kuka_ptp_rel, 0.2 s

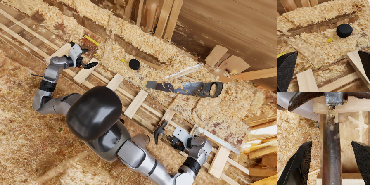R joints -12 -74 18 13 14 -11 86, 161 -255 75, -21 47 -86, 98 7 -20, 53. L joints 30 47 55 -25 -43 42 -47, 213 314 182, 83 -25 -50, -29 -96 0, 81. Camera 41 -133 952, 22 18 -96, 63 -77 0

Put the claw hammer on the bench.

R: PTP_REL {A1 -0.48, A2 -0.24, A3 2.53, A4 1.05, A5 0.61, A6 -1.32, A7 -1.73}
R: GRIP(51.7)
L: GRIP(82.1)
